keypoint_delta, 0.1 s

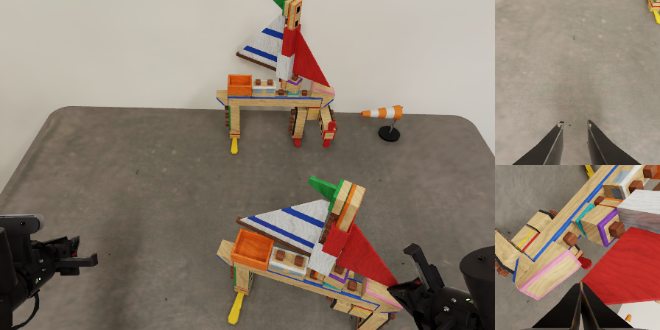R 220 475 168, -29 78 55, -44 -62 65, 0. L -307 535 270, 4 62 78, 100 -6 0, 19. Camera 716, 1 76 65, 100 -1 0

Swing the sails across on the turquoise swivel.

R510505519495489515493487511 L500500500504499500495500500
